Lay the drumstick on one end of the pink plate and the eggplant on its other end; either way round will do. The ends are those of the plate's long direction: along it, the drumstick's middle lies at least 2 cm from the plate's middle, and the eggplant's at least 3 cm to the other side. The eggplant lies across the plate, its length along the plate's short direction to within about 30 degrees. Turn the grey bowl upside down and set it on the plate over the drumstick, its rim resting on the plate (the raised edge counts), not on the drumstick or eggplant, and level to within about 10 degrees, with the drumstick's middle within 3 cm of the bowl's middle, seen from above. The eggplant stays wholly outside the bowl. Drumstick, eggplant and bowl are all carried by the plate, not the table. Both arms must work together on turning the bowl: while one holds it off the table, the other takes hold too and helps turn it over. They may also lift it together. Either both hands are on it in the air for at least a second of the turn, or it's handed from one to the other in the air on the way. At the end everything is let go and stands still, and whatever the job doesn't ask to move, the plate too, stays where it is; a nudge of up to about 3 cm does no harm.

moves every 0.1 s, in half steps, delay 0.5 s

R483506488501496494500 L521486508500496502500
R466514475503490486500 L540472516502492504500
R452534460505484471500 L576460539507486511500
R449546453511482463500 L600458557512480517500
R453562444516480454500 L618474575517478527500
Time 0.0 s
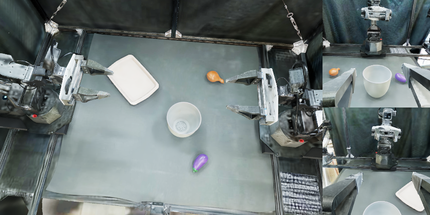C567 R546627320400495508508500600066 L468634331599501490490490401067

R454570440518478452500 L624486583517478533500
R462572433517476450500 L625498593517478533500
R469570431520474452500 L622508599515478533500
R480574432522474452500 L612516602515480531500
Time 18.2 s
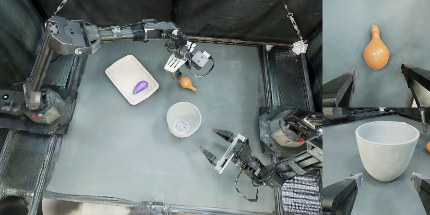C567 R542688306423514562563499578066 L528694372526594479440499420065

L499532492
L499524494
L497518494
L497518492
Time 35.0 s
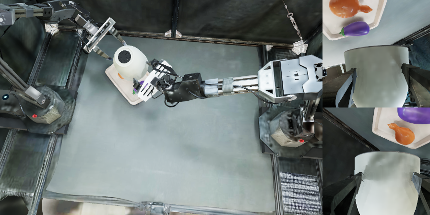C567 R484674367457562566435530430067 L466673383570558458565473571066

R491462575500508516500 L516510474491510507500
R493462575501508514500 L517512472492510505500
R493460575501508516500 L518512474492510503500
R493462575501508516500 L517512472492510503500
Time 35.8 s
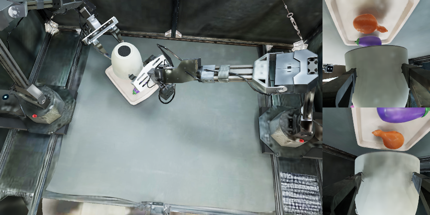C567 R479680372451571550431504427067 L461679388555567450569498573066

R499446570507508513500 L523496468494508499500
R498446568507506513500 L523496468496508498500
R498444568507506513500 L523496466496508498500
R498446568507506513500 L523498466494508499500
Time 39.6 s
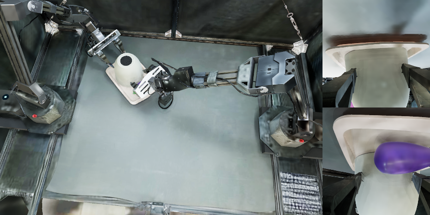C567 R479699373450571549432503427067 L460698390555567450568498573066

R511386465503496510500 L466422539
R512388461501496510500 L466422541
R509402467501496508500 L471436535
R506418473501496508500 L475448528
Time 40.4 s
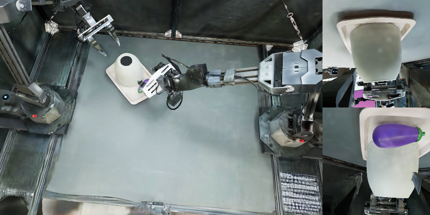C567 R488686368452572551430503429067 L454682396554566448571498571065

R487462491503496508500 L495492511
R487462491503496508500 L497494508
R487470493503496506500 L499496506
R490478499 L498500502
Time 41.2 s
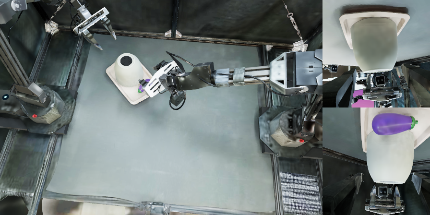C567 R489679366451571551430503429067 L451677399554567449570498572065

hold
hold
hold
hold
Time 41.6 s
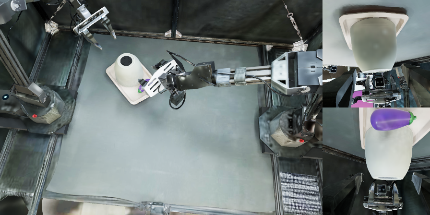C567 R489677366450570551431503428067 L451677399555567450569498572065

hold
hold
hold
hold
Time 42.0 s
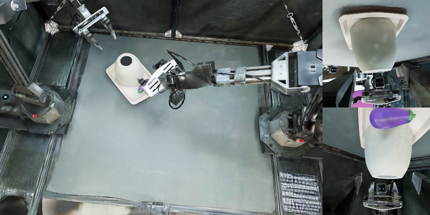C567 R488677366450570551431502428067 L451677399555567450569498572065

hold
hold
hold
hold
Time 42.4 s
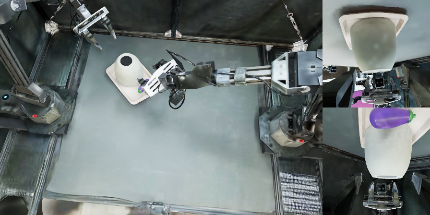C567 R488677366450570551431502428067 L451677399555567450569498572065

hold
hold
hold
hold
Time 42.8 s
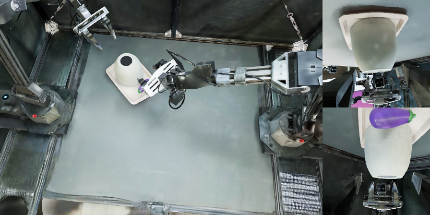C567 R488677366450570551431502428067 L451677399555567450569498572065

hold
hold
hold
hold
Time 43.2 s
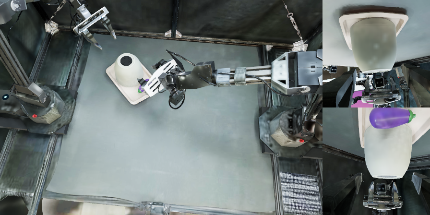C567 R488677366449570551431502428067 L451677399555567450569498572065

done
